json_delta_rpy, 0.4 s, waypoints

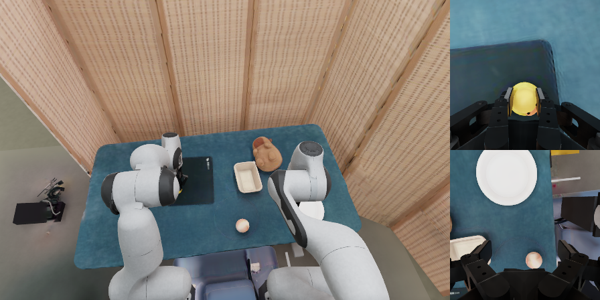R 332 -251 308, 0 -2 -100, -100 -1 0, 85. L 501 270 37, -34 2 -94, 6 100 0, 29. Camera -110 16 1262, 57 0 -82, 0 -100 0

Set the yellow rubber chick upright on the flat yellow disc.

{"left": {"position": {"x": 0.0, "y": 0.0, "z": -0.2}, "grip": 0.81}}
